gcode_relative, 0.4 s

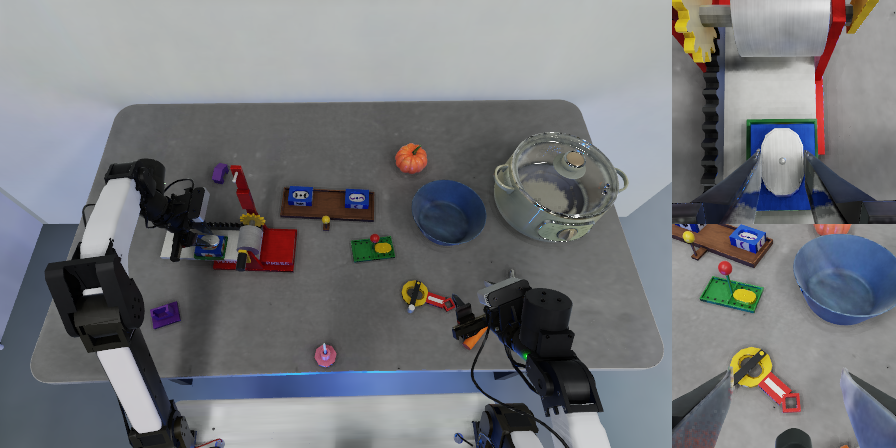R 236 -258 179, 72 26 -64, 34 -94 1, 65. L 407 280 87, -2 -42 -91, -100 6 0, 25. Camera -2 3 914, 47 -1 -88, -3 -100 0

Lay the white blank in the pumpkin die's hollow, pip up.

T1 G91 G1 X0.0 Y0.0 Z0.0 A0.0 B0.0 C0.0 S65.0
T2 G91 G1 X-0.1 Y5.1 Z-5.4 A0.0 B0.1 C-0.4 S0.0
